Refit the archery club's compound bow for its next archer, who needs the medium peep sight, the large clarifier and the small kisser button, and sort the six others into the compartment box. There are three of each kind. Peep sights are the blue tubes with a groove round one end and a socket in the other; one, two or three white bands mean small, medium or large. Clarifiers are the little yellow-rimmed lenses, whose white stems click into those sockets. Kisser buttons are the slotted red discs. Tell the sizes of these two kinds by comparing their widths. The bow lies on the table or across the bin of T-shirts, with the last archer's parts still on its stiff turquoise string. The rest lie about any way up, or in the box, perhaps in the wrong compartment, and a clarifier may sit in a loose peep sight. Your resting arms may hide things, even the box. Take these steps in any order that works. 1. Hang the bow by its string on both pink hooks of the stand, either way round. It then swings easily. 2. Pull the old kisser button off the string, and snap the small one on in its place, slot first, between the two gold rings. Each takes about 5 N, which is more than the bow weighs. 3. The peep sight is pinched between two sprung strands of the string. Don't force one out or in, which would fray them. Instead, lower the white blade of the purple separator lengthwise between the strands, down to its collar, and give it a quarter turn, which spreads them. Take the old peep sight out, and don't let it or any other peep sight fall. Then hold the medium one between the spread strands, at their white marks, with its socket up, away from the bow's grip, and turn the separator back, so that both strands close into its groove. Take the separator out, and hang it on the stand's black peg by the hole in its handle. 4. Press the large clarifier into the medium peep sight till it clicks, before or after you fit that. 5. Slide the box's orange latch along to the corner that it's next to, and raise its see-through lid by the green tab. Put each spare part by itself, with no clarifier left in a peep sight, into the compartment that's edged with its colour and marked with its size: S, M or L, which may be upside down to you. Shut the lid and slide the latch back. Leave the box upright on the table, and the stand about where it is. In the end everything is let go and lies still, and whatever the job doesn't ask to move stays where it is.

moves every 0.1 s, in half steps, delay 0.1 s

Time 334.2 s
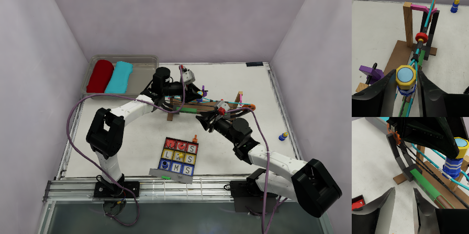C559 R521687363428499570570499572023 L526681385598514516516501401025

L503534503493502504490
L503534503493502504490
L503532503493502504490
L501530501493500504490
L499526501493500504490
L497520500493500504490
L497520500494498505490
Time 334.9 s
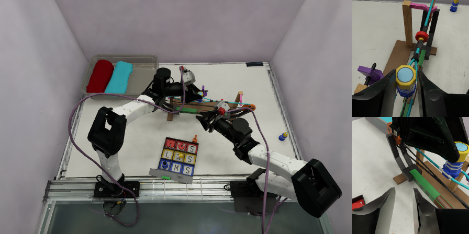C559 R521687363428499570570499572023 L526683385598514514514501401025

L497520500494498505490
L497518500494498505490
L497518500496498504490
L497518500496498504490
L497518500496498504490
L497518500496498504490
L497518500496498504490
L497516500
L499514499
L499514499
L499514499
L499514499
L499514499
L499514499
L499514499
L499514499
L499514499
R513504502494512500523 L499514499494500503521
R527510503490524498523 L499514499494500503521
R544516498486538499517 L499508499494500503520
R554518491484548501500 L500466503506500497500
R567528484482554501500 L494424503513502491500
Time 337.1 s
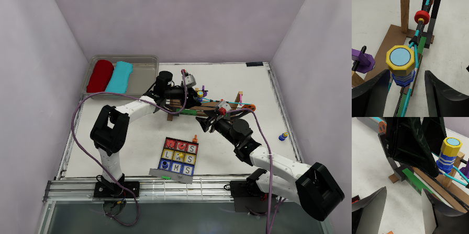C559 R524685362436499577577501564046 L525692384597522514516492402045

R580540481479558498500 L484410501515504489500
R594550481478562496500 L470392497515504489500
R604554480478564496500 L461376493515506489500
R618562484478570496500 L448360485515506486500
R631568486478574496500 L449348479519508485500
